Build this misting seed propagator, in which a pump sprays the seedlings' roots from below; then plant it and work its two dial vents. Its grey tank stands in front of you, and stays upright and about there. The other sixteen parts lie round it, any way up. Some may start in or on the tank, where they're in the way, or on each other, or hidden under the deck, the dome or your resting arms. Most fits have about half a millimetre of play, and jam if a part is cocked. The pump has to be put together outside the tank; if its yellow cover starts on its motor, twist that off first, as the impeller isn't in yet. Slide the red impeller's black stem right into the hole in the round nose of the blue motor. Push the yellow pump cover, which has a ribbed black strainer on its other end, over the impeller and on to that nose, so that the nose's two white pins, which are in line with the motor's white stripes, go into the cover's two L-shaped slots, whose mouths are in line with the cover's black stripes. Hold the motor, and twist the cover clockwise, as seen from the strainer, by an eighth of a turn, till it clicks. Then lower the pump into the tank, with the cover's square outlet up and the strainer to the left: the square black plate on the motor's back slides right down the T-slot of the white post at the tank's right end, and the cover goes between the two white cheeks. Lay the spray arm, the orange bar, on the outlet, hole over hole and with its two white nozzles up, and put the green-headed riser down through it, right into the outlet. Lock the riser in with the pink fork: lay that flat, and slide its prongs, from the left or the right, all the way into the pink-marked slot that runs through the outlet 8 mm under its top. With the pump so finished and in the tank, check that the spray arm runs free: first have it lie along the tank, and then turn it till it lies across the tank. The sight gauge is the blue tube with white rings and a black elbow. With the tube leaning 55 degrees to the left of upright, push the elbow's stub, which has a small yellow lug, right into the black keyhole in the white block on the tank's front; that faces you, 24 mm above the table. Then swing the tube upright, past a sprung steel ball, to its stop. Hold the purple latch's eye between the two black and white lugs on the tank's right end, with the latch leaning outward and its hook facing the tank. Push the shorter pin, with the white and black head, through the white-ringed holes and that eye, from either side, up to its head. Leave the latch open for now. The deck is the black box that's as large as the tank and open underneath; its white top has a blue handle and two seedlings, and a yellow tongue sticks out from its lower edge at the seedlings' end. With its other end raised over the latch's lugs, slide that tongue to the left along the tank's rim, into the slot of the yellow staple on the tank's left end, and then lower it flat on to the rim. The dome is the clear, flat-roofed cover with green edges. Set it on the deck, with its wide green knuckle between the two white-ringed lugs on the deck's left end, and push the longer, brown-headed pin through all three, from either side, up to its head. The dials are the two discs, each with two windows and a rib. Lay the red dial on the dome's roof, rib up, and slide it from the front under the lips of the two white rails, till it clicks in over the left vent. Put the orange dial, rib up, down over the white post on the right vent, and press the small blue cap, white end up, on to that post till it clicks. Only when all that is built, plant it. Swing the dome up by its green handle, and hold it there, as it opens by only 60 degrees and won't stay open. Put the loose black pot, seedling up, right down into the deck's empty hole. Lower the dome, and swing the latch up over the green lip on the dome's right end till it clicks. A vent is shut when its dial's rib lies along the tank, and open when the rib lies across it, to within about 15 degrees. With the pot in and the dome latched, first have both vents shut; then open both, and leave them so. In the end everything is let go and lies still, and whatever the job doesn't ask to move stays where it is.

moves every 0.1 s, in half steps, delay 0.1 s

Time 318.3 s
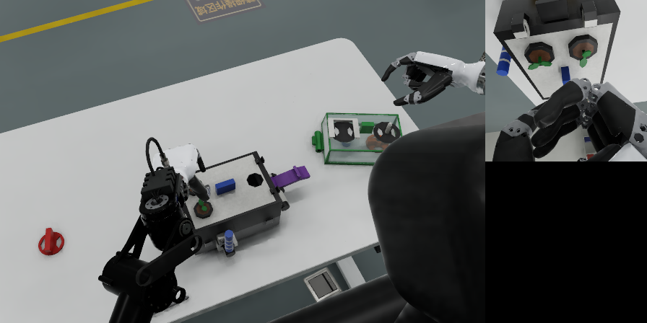C556 R572672411403515480480499598054e640626335 L480697374559577524473491596031e454674275

R482462511497506522490 L448486471505494485500
R479456512496506524495 L429486465503492484500
R487474506498504514500 L454496475501494492500
R489474507498504514500 L455494477501494492500e491504468
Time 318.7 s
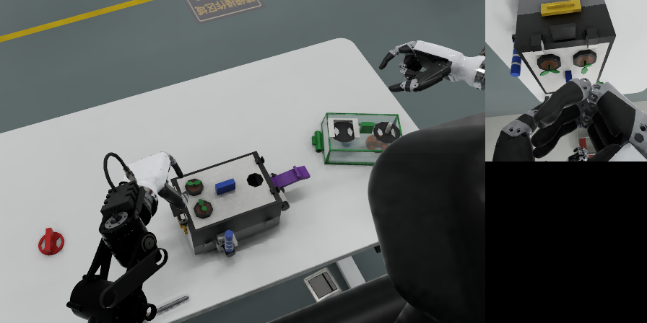C556 R569665413401501484484498599047e640626335 L470694368565570528468492594031e449674267

R487464513498508520500 L448486473505494485500e490502459
R487456515496508524500 L436488465503492484500
R489476507498504514500 L458498474501496492500
R493476508496504513500 L457494476502496492500
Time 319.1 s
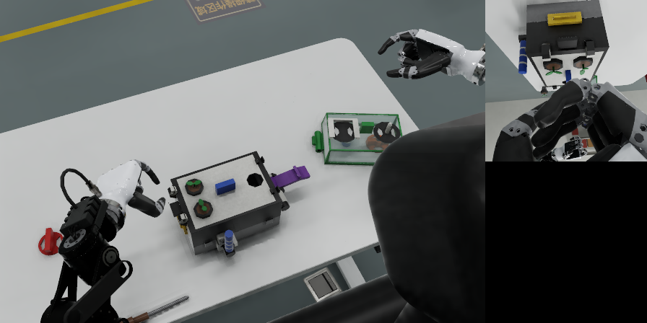C556 R567658416401487488488498599047e640627335 L460691363571562533464492593031e447674260

R494466513494506519500 L446486472505494485500
R493458515495508523500 L429488465503490484500
R495476509498506514500 L455498475499494491500
R497478510498504514500 L457498476501494492500
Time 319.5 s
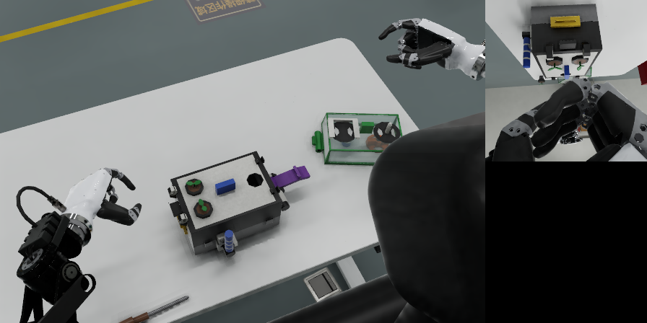C556 R566651418404474494493500600047e640627335 L450688358575554538459494591031e444672253

R500470515494506519500 L448486473504494487500
R501462517493508523500 L431488465503492484500e474472458
R499478510496506513500 L457496476501494490500e478476472
R501480511496506513500 L451496476500492494500
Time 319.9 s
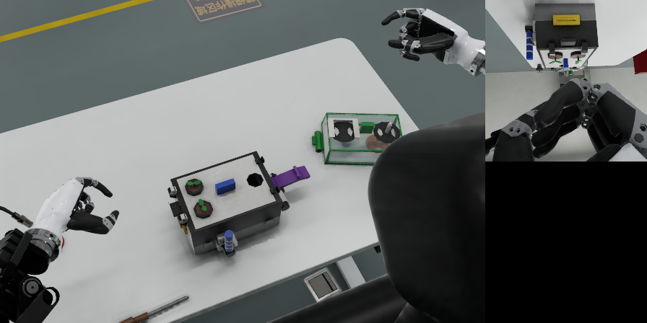C556 R566645421407462499498503600047e640627336 L440685353578545542455495589031e441669248

R504474514494508519500 L446486472502494486500
R505468516493508521500 L431486465503492484500
R501482509496504513500 L457494478501494490500
R505484512496504513500 L457496476501494490500e484476478
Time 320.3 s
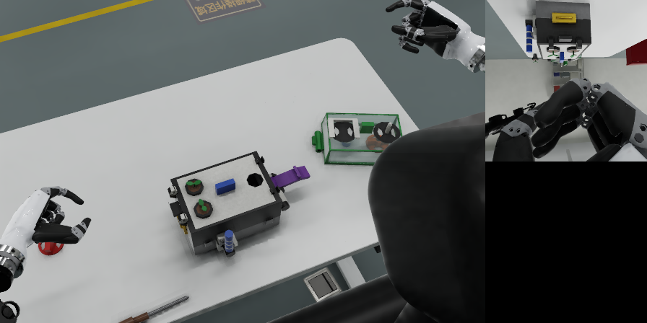C556 R567640424413451506502507600047e640628336 L430682348580537547450497587031e438666243

R509480518492508518500 L448486471502494486500e480468477
R512476521491510522500 L428486464502490486500
R505488510496506513500e501514498 L454490479501494492500
R510488514492506518500e500516500 L482500490
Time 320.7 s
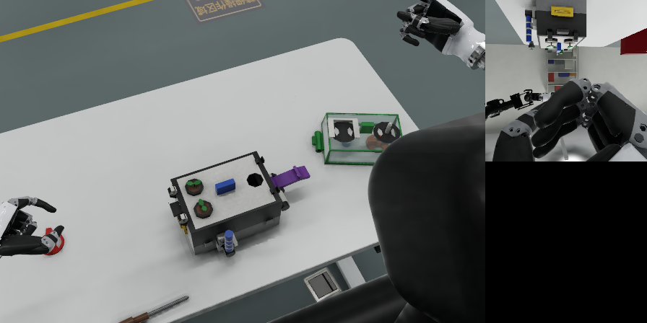C556 R569636427420441512506512599047e639629336 L421680343581528551447500585031e436662240

R520482523486512529500 L498500499
R526484529486514531500 Le492486493
R525486527486512531500 Le490484493
R531492529483514532500 L494498498
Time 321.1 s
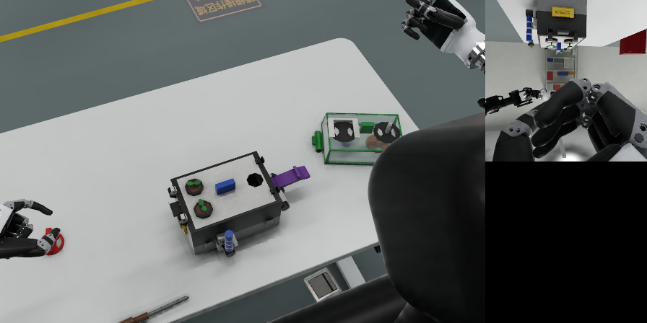C556 R574632432437427526511524596047e639631336 L420680343581528551447500585031e435660239

R533496529483514532500
R531504527484512531500
R533506528482512530500
R536512526479514531500
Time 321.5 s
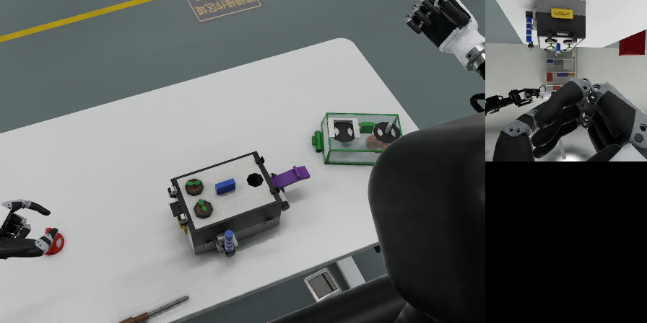C556 R582632439458419541513539591047e639634337 L420680343581528551447501585031e435660239

R534516524481512532500
R531522521482510530500
R534524524480512529500
R533530521478512529500 Le496490494
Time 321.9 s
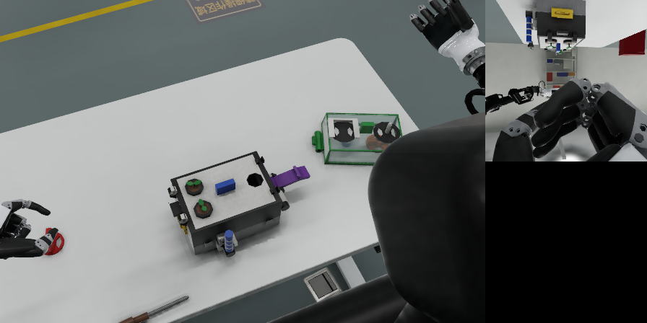C556 R590635444481419555510554583047e638636337 L420680343581528551447501585031e434659239

R530534518478510531500 Le494488494
R527538515478508531500
R525540514479508531500e499526497
R524546512478508529500e497526497
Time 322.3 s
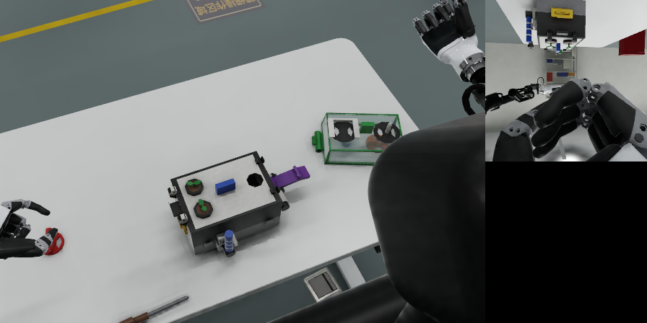C556 R596642447503427568502568573047e638639337 L420680343581528551447500585031e434658238

R526550510478508531500
R522552509478508531500
R517552507476508530500
R516554503476506530500
